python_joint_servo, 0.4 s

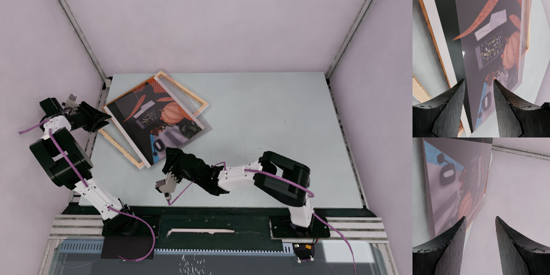R joints 69 111 57 34 9 -87, 246 167 134, 47 81 -34, 17 29 94, 34. L joints 36 109 76 -25 47 -19, 410 447 130, 72 -37 -59, 31 -58 75, 33. Camera -156 -8 970, 49 4 -87, 1 -100 -4
right.servo_j([1.202, 1.943, 1.002, 0.601, 0.153, -1.519])
right.gripper.move(0.034)
left.servo_j([0.634, 1.907, 1.332, -0.440, 0.821, -0.323])
left.gripper.move(0.033)

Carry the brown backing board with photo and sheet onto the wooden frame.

finish()
